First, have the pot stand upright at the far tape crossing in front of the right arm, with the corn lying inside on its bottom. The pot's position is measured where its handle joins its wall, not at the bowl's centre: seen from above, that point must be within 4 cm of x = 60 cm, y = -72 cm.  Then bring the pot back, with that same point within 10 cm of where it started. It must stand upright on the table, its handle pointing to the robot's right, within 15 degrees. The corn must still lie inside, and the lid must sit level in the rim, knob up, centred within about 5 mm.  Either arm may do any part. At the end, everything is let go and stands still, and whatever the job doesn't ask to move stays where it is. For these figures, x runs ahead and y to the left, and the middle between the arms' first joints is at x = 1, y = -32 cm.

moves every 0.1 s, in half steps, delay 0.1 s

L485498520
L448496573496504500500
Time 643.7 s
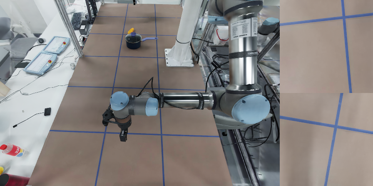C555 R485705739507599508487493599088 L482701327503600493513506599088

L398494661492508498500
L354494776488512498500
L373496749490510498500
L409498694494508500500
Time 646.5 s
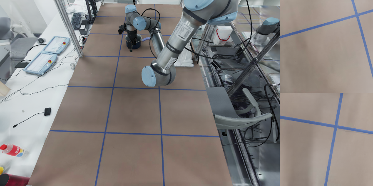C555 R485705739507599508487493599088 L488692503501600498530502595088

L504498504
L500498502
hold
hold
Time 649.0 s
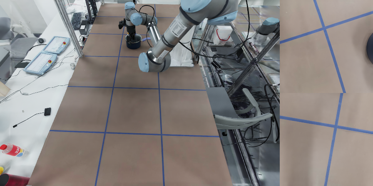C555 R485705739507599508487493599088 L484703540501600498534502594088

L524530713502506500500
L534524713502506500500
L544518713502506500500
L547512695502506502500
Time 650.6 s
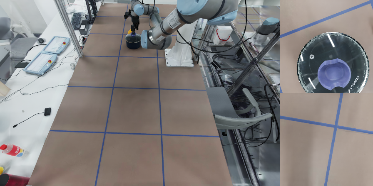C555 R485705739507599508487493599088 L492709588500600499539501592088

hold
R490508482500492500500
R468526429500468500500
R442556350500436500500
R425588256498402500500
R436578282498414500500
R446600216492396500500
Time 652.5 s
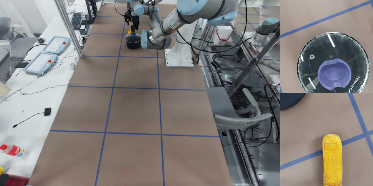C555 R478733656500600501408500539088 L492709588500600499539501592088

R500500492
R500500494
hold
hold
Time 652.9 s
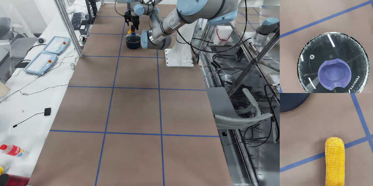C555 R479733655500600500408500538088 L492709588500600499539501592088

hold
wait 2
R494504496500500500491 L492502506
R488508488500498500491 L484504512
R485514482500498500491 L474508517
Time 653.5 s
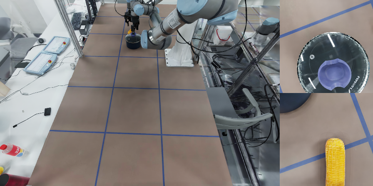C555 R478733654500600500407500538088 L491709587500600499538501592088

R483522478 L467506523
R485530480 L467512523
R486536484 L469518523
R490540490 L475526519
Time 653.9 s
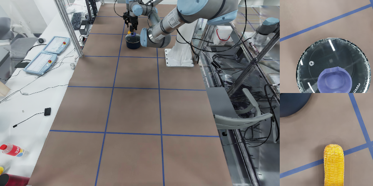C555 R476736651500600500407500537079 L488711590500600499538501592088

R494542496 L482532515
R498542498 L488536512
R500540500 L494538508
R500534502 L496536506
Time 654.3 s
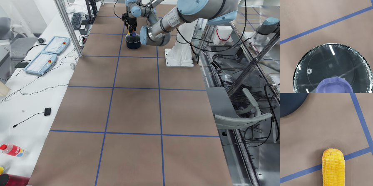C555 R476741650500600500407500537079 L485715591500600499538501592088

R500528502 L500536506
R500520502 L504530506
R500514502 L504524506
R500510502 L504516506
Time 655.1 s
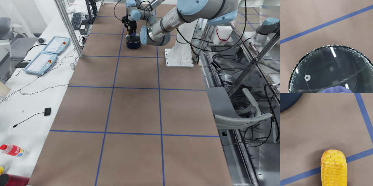C555 R475744651500600500407500537079 L485721591500600499538501592088

R500498500500498500460 L506498506502500500460
R500498500500498500460 L504498504502500500460
hold
R500498500500500500460 L500498500500500500460
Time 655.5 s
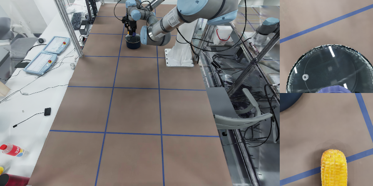C555 R475744651500600500407500537057 L485720592500600500538500592063

R500498500500500500460 L500502498500500498460
R500498500500500500460 L498502496500500498460
R500498500500500500461 L498502496500500498460
R500500500500500500465 L496502496
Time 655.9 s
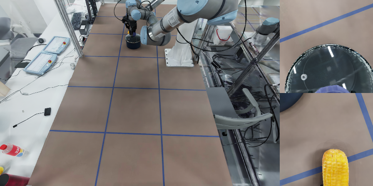C555 R476744651500600500407500536035 L486720592500600500539500592063

R500500500500500500466 L496502496
R500500500500500500466 L494502496
R500500500500500500466 L496502496
hold
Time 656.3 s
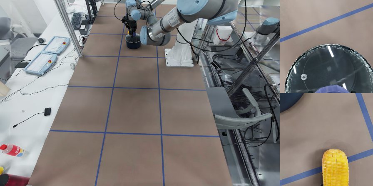C555 R476744650500600500407500536034 L485720592501600500539499592063

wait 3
R500488500 L502490500
R500476500 L502478500
R500466500 L502466500
R500458502 L502454502
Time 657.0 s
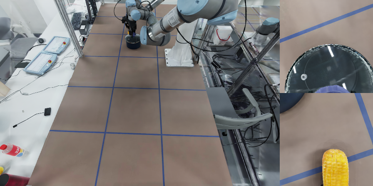C555 R475743650500600500407500536034 L485719591501600500538500592063

R500454502 L500448504
R500452502 L502446504
R500450500 L502444504
R500458500 L502452504
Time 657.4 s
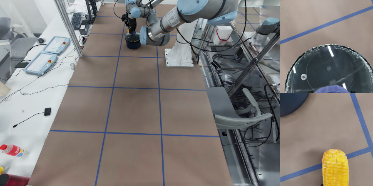C555 R475737651500600500407500536034 L485714591501600500538500592063

R502458500 L502452506
R502460500 L502452506
R502458500 L502460506
R500458500 L502468508
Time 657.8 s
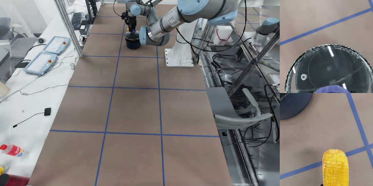C555 R476732650500600500407500536034 L485710590501600499538500592063

R500458502 L502476508
R500460502 L502482510
R500464502 L502486510
R500466500 L502488510
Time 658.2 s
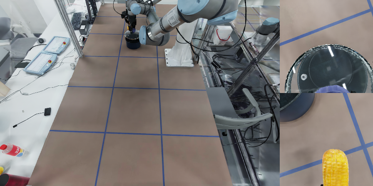C555 R476727651500600500407500536034 L485708590501600499538500592063

R500470500 L502488508
R500474500 L502492506
R500476500 L502494504
R500478500
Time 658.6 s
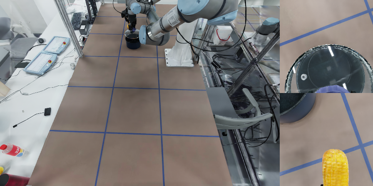C555 R476724651500600500407500536034 L485707592500600500538500592063

R500480500
R500482500
R500484500 L500504498
R500486500 L500504498
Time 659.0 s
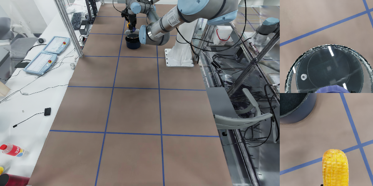C555 R476722651500600500407500536034 L485706592500600500539499592063

R500486500
R500490500
R500490500
R500490500
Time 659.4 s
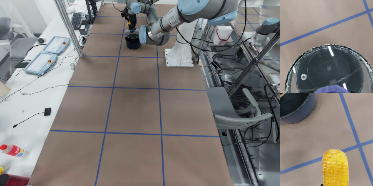C555 R476720651500600500407500536034 L485706592500600500539499592063

R500490500
R500492500
R500492500
R500492500
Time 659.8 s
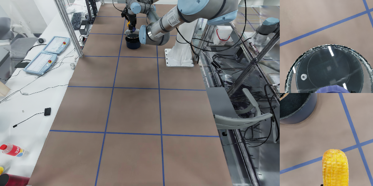C555 R476719651500600500407500536034 L485706592500600500539499592063

R500492500
R500490500
R500490500
R500490500
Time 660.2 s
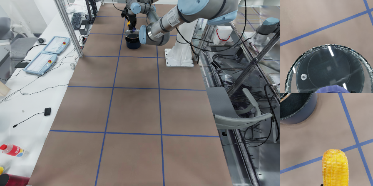C555 R476718651500600500407500536034 L485707591500600500538500592063

R500492500
R500494498
R500496498
hold
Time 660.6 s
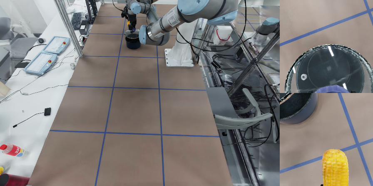C555 R476717651500600500407500536034 L485707591501600500538500592063

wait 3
L498502492
L495508468
L492518430
L487526384
L485530336
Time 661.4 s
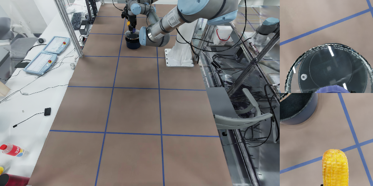C555 R476717650500600500407500536034 L485708587501600500539500592063

L488528292
L497522260
L507510238
L510502294
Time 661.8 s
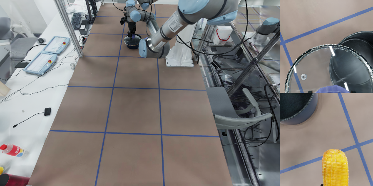C555 R476717650500600500407500536034 L484712562501600500539500592063

L520490292
L526480297
L532472299
L533468315
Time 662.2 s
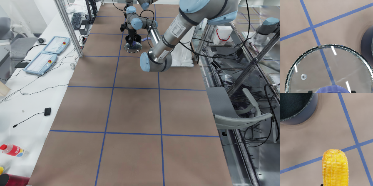C555 R476717650500600500407500536034 L487711537501600500539500592063

L528470355
L521478403
L512484442
L505490470
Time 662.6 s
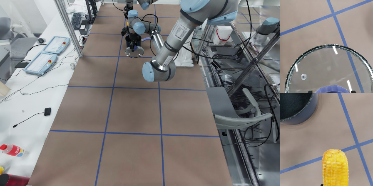C555 R476717650500600500407500536034 L490709521501600500539500592063

L500494486
L498496492
L498496496
L498498498
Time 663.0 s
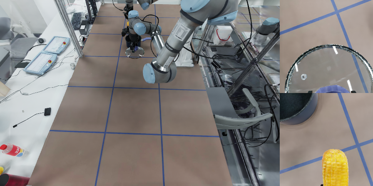C555 R476717650500600500407500536034 L491708519501600500539500592063

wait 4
R500500496500498500490
R499500480500488500490
R497502454500472500490
R498502424500454500490
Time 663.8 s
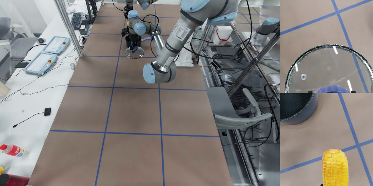C555 R476717650500600500406500535035 L491708518500600500538500592063

R499504392500436500490
R504504366500422500490
R508502344500408500490
R515500328500400500490
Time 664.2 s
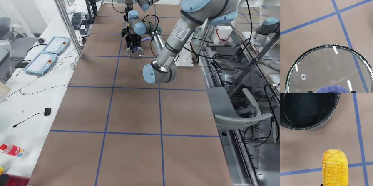C555 R475717639500600500401500512035 L491708518501600500538500592063

R521498319500394500490
R527494317500394500490
R533490319500396500490
R535488331500402500490
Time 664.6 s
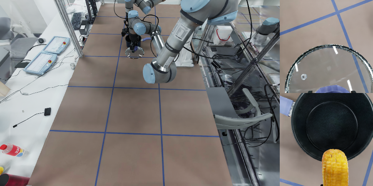C555 R477717618500600501405500470035 L491708518500600500538500592063

R536488349500414500490
R533488375498428500490
R527490407498446500490
R518492438498464500490
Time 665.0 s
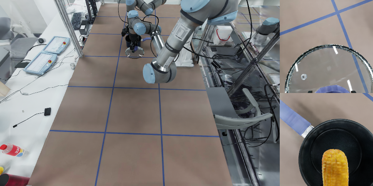C555 R481716600500600501422501437035 L491708519500600500538500592063

R511494462500480500490
R507496478500490500490
R504496488
R502498492
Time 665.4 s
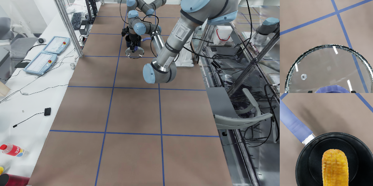C555 R483716595500600500430501429034 L491708519501600500539500592063

R502498494
R502498496
hold
hold
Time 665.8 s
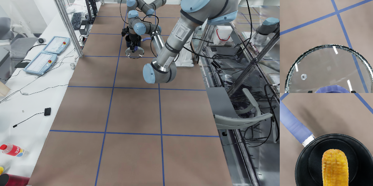C555 R483716594500600500430500429034 L491708519501600500538500592063

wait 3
R502508494
R504516488
R506526486
R504536486
R504542490
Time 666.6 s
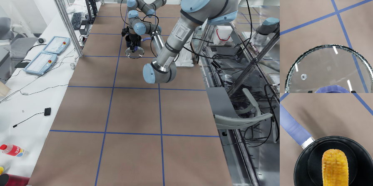C555 R484717592500600500430500429035 L491708519500600500538500592063

R502546494
R500550496
R500552500
R500554502
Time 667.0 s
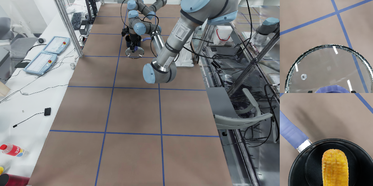C555 R484722591500600500430500428035 L491708519500600500538500592063

R500554502
R500552504
R500544504
R500544504
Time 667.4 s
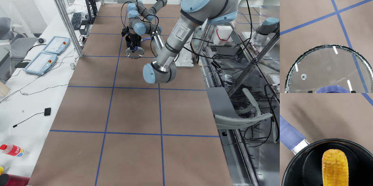C555 R484728591500600500430500428034 L491708519500600500538500592063

R500546504
R500548502
R500552502
R500552504
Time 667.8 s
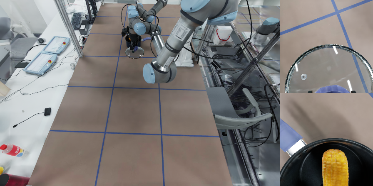C555 R484733591500600500430500428035 L491708519500600500538500592063

R500548504
R502542504
R502540504
R502532504
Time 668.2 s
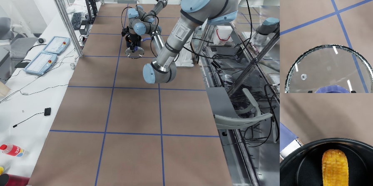C555 R484739591500600500430500428035 L491708519500600500538500592063

R500528504
R500520504
R500516504
R500510502500500500519
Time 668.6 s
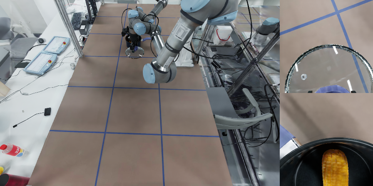C555 R484741591500600500430500428034 L491708519500600500538500592063

R500508502500500500519
R500506502500500500519
R500504502500500500519
R500504502500500500519
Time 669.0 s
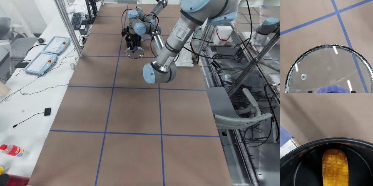C555 R484742591500600500430500428048 L491708519500600500538500592063

R500502502500500500505
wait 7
R500486500
R500476500
R500464500
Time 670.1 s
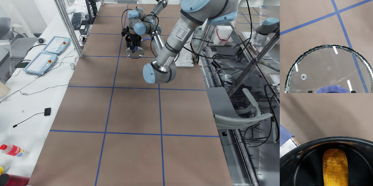C555 R484742592500600500430500428053 L491708519500600500538500592063

R498456500
R498450502
R498448502
R498448502
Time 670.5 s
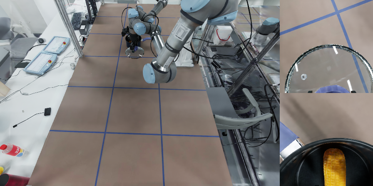C555 R484737591500600500430500428053 L491708519500600500538500592063

R498454502
R498454500
R498454500
R498452500
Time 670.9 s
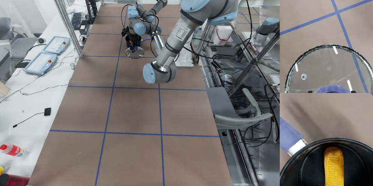C555 R484731592500600500430500428053 L491708519500600500538500592063

R498450500
R498448498
R498452498
R498464498
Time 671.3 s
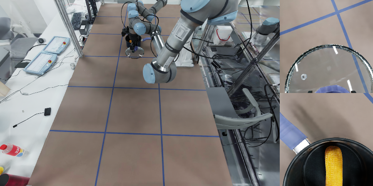C555 R484726592500600500430500428053 L491708519500600500538500592063

R498474498
R498484498
R498490498
R498494498
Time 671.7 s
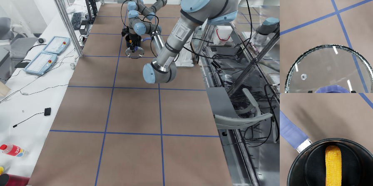C555 R484723592500600500430500428053 L491708519500600500538500592063

R498494498
R498496498
hold
hold
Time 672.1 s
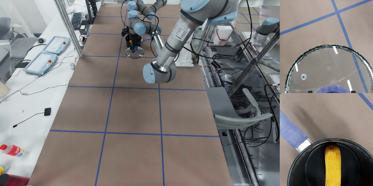C555 R484723592500600500430500428053 L491708519500600500538500592063

hold
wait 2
R510500508500500500486
R517500518500500500486
R525500527500500500486
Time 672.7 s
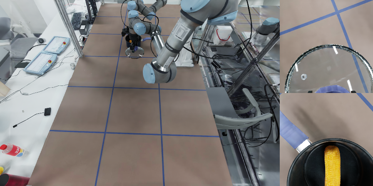C555 R484722592500600500430500428053 L491708519500600500538500592063

R531500533
R535500533500500500494
R537500535
R537500535
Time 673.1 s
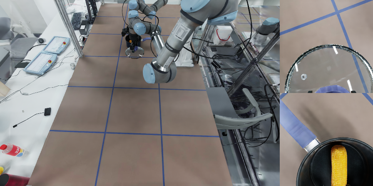C555 R488722596500600500430500428039 L491708519500600500538500592063

R533500531
R533500529
R531500529
R533502531
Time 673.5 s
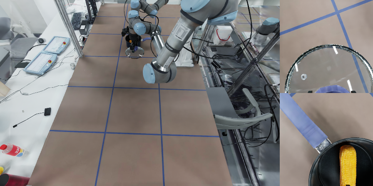C555 R492722599500600500430500428040 L491708519500600500538500592063

R533504531
R533512531
R531518529
R525528525
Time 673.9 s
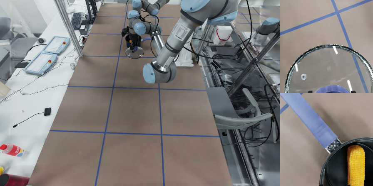C555 R495722603500600500430500428040 L491708519500600500538500592063

R521534519
R514542512
R510546508
R506552506
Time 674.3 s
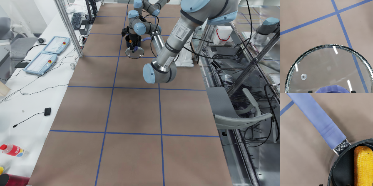C555 R497726605500600499430499428040 L491708519500600500538500592063

R504548504
R504546504
R504542504
R504536502
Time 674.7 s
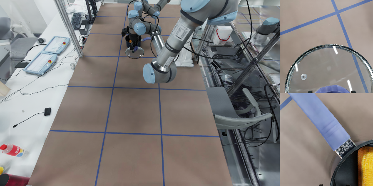C555 R497731605500600499430499428040 L491708519500600500538500592063

R502530502
R502522502
R502516502
R502512502502500500461
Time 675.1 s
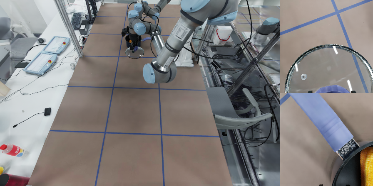C555 R497734605500600499430499428040 L491708519500600500538500592063

R502508502502500500461
R502506502502500500461
hold
R502500500500500500469
